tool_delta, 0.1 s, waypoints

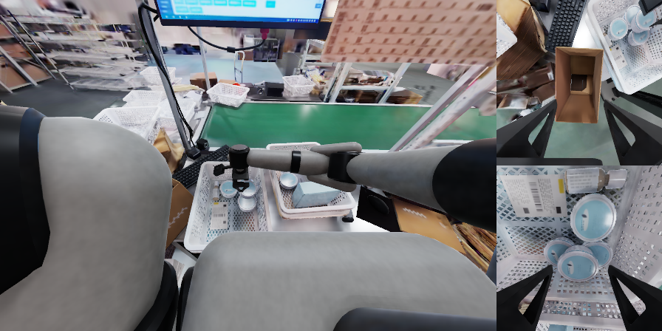R -24 518 384, 1 100 1, -7 0 100, 89. L -376 330 246, 15 94 30, 90 -1 -44, 77. Base. Camera 677, 1 73 69, 100 -2 0

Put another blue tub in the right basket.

R502498521502500501501 L500500501500500499501 B500500500
